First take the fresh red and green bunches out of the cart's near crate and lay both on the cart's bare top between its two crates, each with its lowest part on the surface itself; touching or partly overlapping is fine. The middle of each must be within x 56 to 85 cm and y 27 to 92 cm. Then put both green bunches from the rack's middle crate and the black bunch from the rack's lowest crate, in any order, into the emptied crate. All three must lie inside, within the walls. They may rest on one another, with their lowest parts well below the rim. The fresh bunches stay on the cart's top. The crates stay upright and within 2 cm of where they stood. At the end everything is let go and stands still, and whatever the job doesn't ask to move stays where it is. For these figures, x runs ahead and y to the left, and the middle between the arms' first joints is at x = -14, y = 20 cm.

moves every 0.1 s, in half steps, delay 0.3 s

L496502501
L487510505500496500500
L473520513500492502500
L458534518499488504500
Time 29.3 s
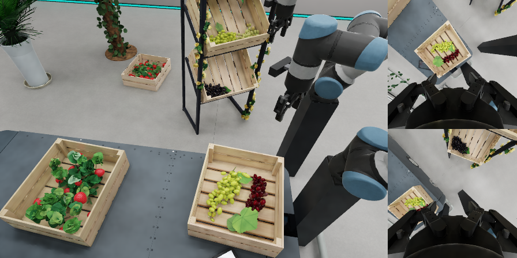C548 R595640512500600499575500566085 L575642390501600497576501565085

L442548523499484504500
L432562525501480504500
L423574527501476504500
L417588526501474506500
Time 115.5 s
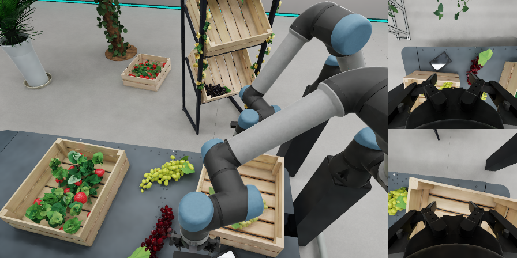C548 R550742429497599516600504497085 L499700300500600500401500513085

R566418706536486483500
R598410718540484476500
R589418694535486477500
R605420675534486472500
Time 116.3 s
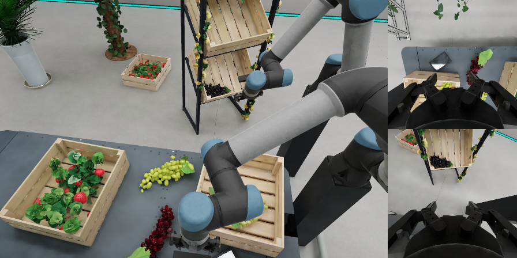C548 R575713500511581557597479512085 L499700300500600500401500513085

R689412641532490445500
R672424607525492446500
R650438576520494451500
R624452552514496460500
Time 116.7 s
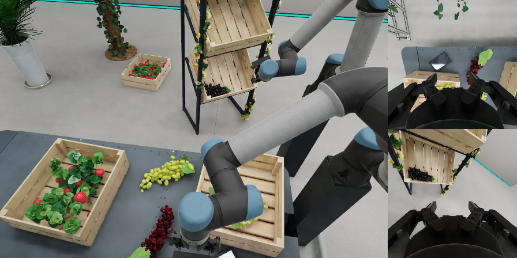C548 R597701523522568570590458513085 L499700300500600500401500513085

R591466533510498469500
R556480518504500480500
R523492509502500490500
R504498503
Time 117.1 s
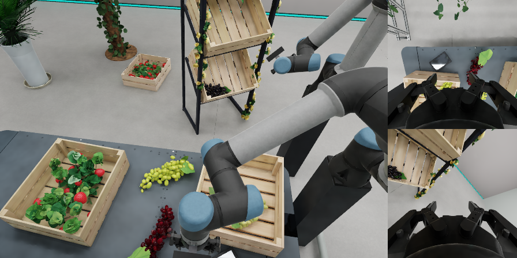C548 R627688540538546580570429508085 L499700300500600500401500513085

hold
hold
hold
R496502501
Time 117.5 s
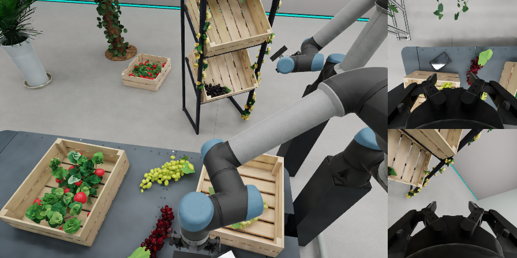C548 R632686542541543581566425507085 L499700300500600500401500513085

R485506505496500501500
R465514509493502505500
R443524517486504509500
R426536523483504513500
R408548532481504514500
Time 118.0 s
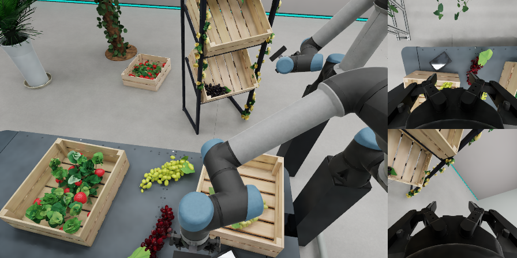C548 R631687542541544580566425508085 L499700300500600500401500513085

R391558541478502516500
R375570552476502519500
R361582561475498523500
R350596571474494527500
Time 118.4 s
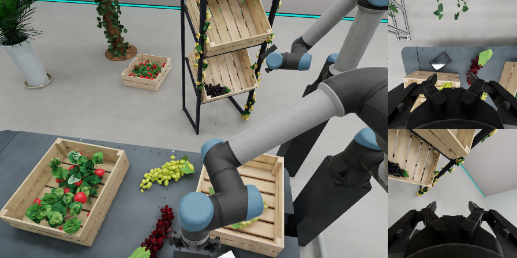C548 R617694547539555574571431514085 L499700300500600500401500513085

R345606580475490530500
R343614590477486530500
R341622596483484531500
R348626601487478534500
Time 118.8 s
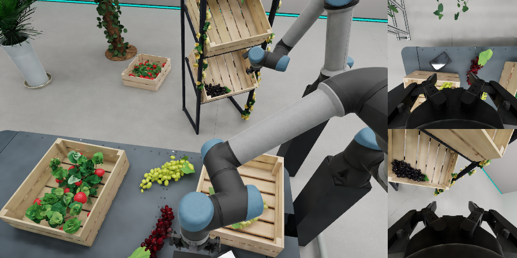C548 R592709558528571565580446525085 L499700300500600500401500513085

R358630603491476535500
R372628604495472536500
R388628599499470533500
R405624593504468531500
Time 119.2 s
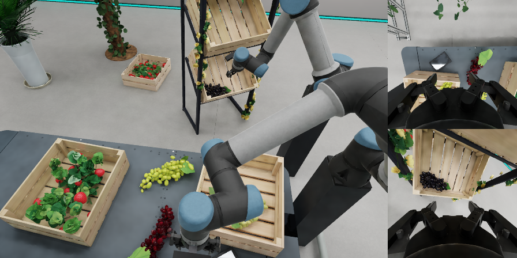C548 R564730575505581558586467539085 L499700300500600500401500513085

R423618584508468530500
R442610574512470529500
R461602561517470526500
R474592546520472522500
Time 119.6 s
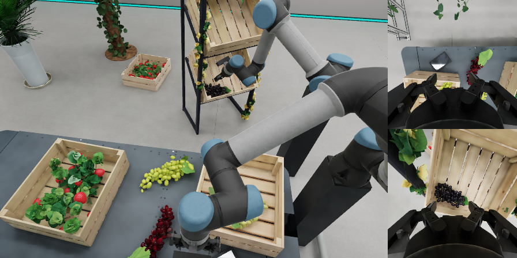C548 R544753592477579556582484555085 L499700300500600500401500513085

R487580534521474519500
R495570524519478516500
R503558515518482512500
R507546507516486511500
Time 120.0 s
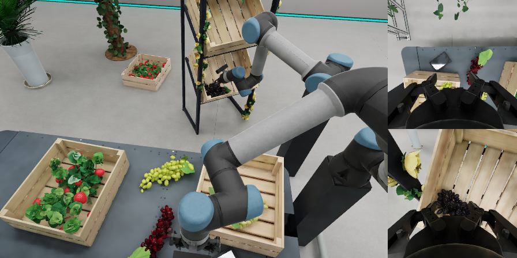C548 R537770603454568558572490568085 L499700300500600500401500513085

R508534502513488507500
R506522501507492506500
R502512500
R502506500
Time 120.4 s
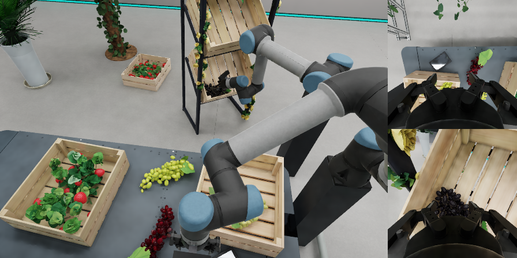C548 R537779606443557559565488575085 L499700300500600500401500513085

hold
hold
hold
hold
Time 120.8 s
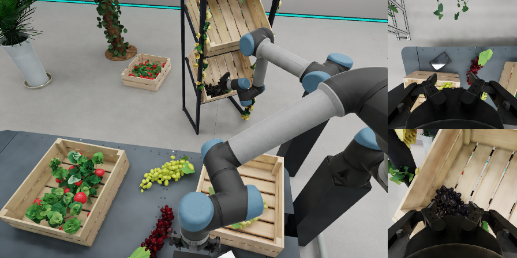C548 R537781606440555559563487576085 L499700300500600500401500513085

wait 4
R493506507
R485512513
R479518520
R480518518500500498500
R481516514
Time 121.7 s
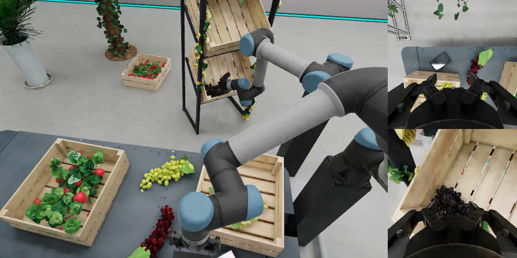C548 R537782606440555559563487576085 L499700300500600500401500513085

R481514512
R484512509
R486512507
R489512506
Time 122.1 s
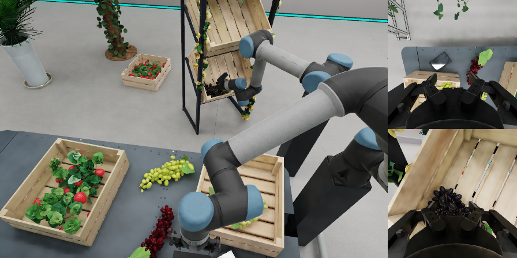C548 R534785610441555559564487576085 L499700300500600500401500513085

R489512506
R489512506
R489510504
R489510504
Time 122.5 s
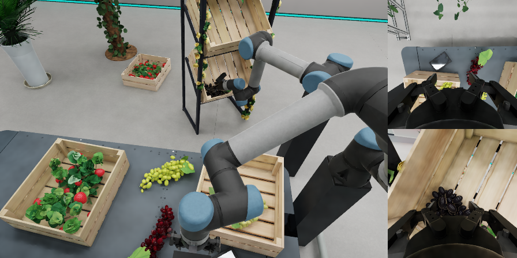C548 R532787612441555559564486576085 L499700300500600500401500513085

R489508502
R489508502
R492506500
R492506500
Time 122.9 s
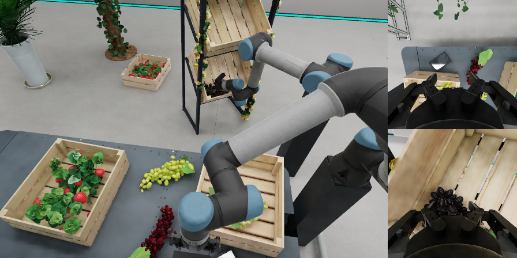C548 R530788614441555559564486576085 L499700300500600500401500513085

R494506501
R494506501
R494506501
R494504501
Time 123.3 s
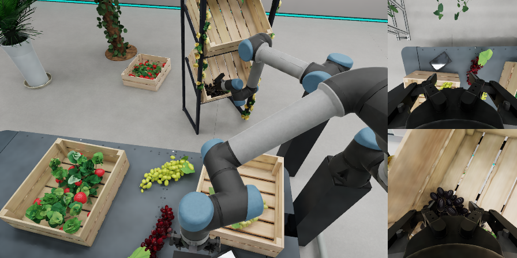C548 R529789615441555559564486576085 L499700300500600500401500513085

R494504501
R494504499
R494506499
R494506499
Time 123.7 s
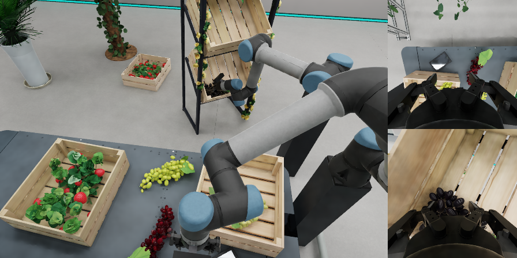C548 R528790615441555559564486576085 L499700300500600500401500513085

R494506499
R494504499
R494504499
R494504499
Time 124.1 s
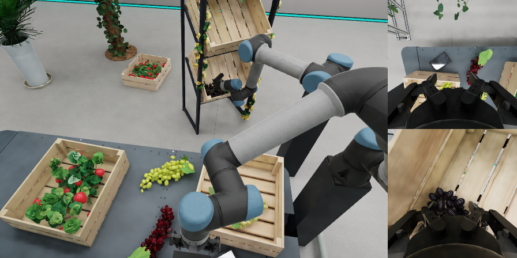C548 R528790616441555559564486576085 L499700300500600500401500513085

R494504499
R496504497
R496502497
R497502495
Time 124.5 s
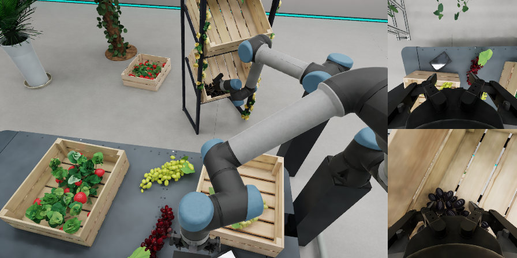C548 R527791616441555559564486576085 L499700300500600500401500513085

R497500495
hold
hold
hold
hold
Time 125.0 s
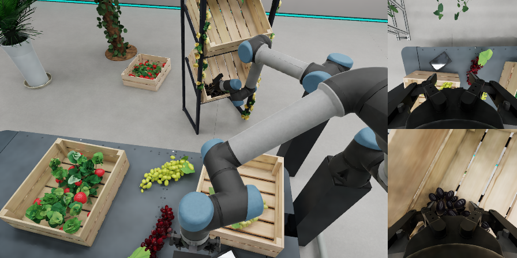C548 R527791616441555559563486576085 L499700300500600500401500513085

R500500500500500500460
R500500500500500500460
R500500500500500500460
R500500500500500500460
R502500502500500500460
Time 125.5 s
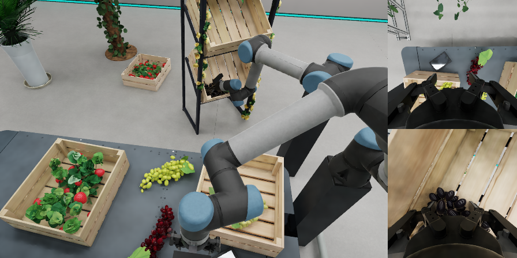C548 R527791616441555559563486576084 L499700300500600500401500513085

R502502502500502500460
R502502500500502500460
hold
hold
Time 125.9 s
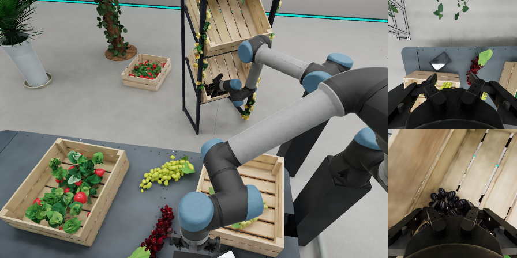C548 R527791616441555559563486576068 L499700300500600500401500513085

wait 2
R507492504500500498490
R513482505498498498490
R519472506
R519470508498498498490
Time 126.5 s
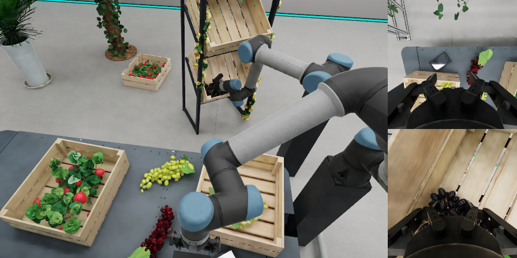C548 R527791616441555559564486576067 L499700300500600500401500513085

R518468510
R518466510501500496490
R518466510
R516466510
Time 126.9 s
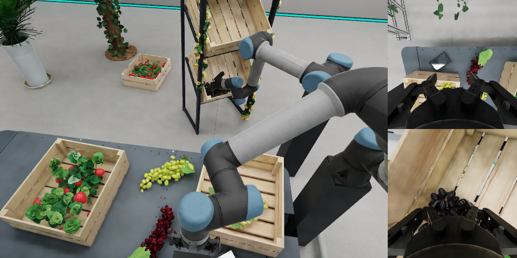C548 R530787616441557558563486577067 L499700300500600500401500513085

R511476508
R505486507
R501492506
R501494506
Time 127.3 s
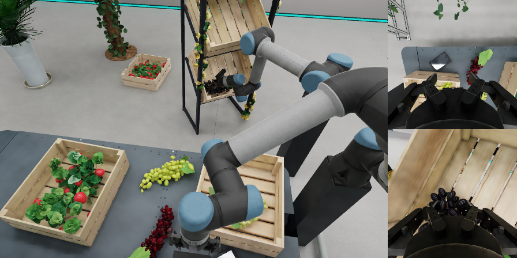C548 R533783617442558558562485577067 L499700300500600500401500513085

R501494504
R501494506
R499494504
R499496504
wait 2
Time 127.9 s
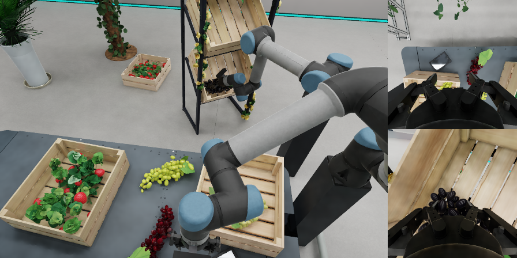C548 R533782617442557558562485577067 L499700300500600500401500513085

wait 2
R501496496498500500490
R501486486492502498490
R506470471486504497490
R512452453478508496490
R520438433471510492490
R530426412465514491490
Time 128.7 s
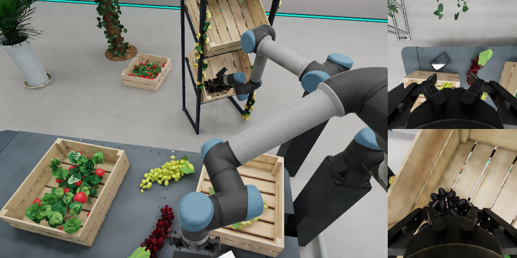C548 R533780616443559557563487577067 L499700300500600500401500513085

R547418391464516488490
R566412371462518486490
R583410354460520484490
R600412341461522482490
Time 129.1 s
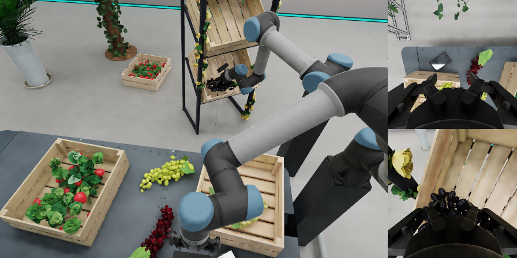C548 R538769604450571549568497573067 L499700300500600500401500513085

R618416333465522481490
R629424329468522479490
R637432330471520480490
R637444342473520480490
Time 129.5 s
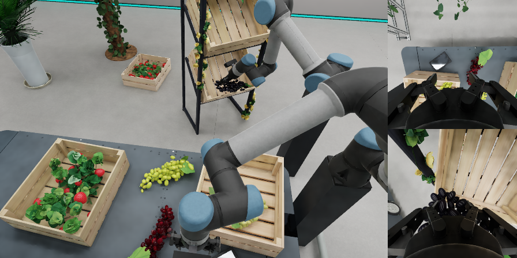C548 R553753579463586536577506563067 L499700300500600500401500513085

R629454359479518481490
R615466381483516484490
R591476406488510487490
R557486442491506492490
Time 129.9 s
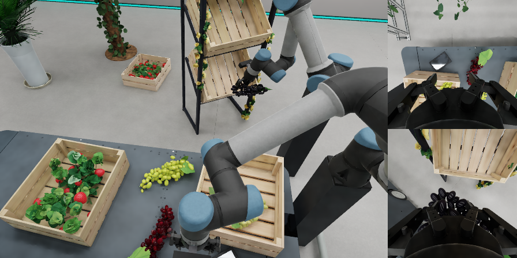C548 R578741550478595524585507552067 L499700300500600500401500513085

R526494473495502495490
R508500491
R503502495
R503502496
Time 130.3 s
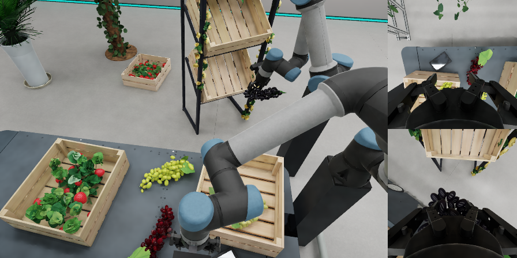C548 R592736535486597518589504546067 L499700300500600500401500513085

R503502496
R503502496
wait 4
R495502497
R478504487
R455506472
R430506453502498500490
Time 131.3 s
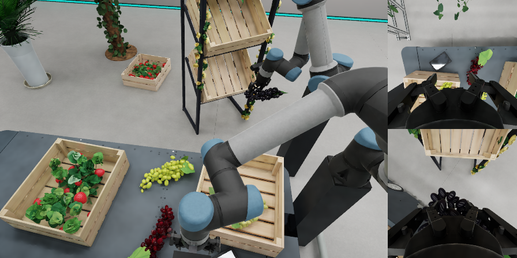C548 R593736534487598517589504545067 L499700300500600500401500513085

R410506432502496502490
R394506409
R383502382501496504490
R379496353501496504490
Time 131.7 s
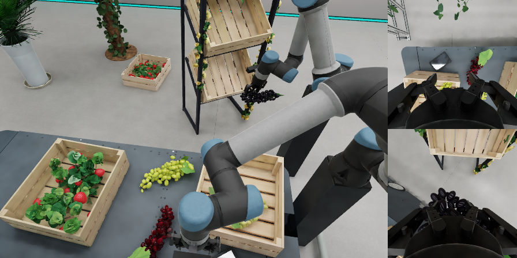C548 R586737530487598517589504546067 L499700300500600500401500513085

R383490325503494507490
R396486301501494506490
R414482282502494509490
R435476270500494508490
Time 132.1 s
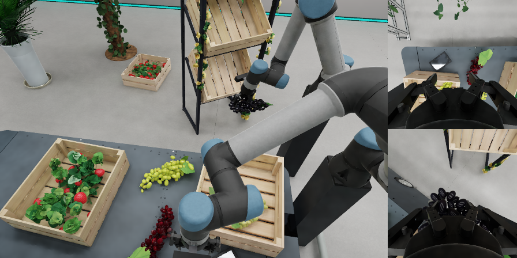C548 R564737506484597518587505548067 L499700300500600500401500513085

R458472269500496508490
R479468277498496508490
R497470299498496508490
R509472328498496508490
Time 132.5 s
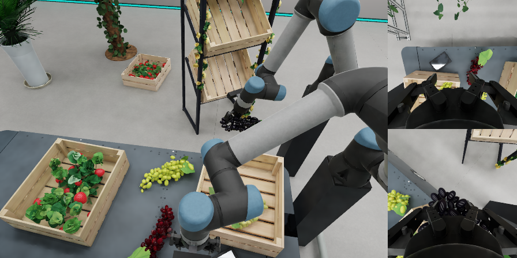C548 R550734467479596518585509552067 L499700300500600500401500513085

R515480370499496506490
R511486418
R503494464
R498498489
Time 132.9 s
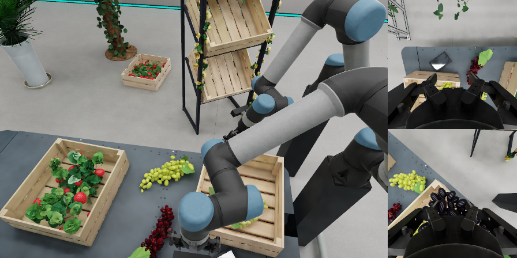C548 R549729433474595516583513554067 L499700300500600500401500513085

hold
hold
hold
hold
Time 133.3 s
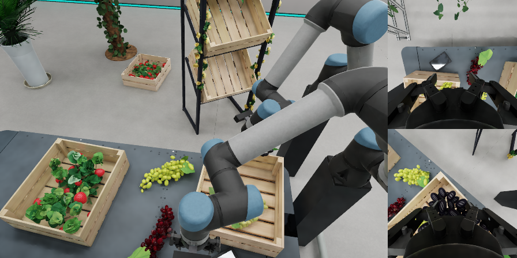C548 R550728425473595516583514554066 L499700300500600500401500513085

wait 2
R495516495502502502490
R483562482503508505490
R472624470506514509490
R471676461508518512490
R483696464509518514490
R498680471507518514490
R508628483504512509490
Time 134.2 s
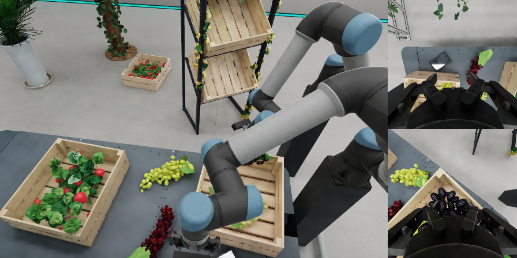C548 R548737422471594519585516551067 L499700300500600500401500513085

R506562493501506504490
R502516498
R498500500
hold
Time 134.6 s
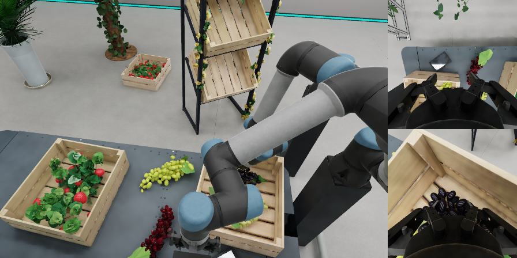C548 R546770417466590527588520543066 L499700300500600500401500513085

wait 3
R502498500500500500519
R502498500500500500519
R502496500500500500519
R500494500500500500514
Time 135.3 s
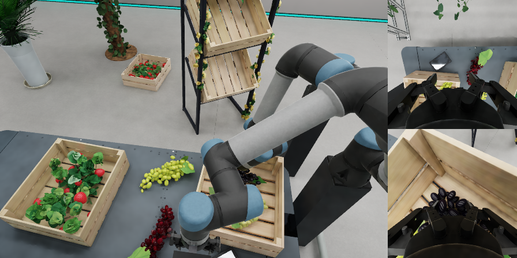C548 R546771417466590527588521542066 L499700300500600500401500513085

R505484497
R507472493
R510464490
R510464492
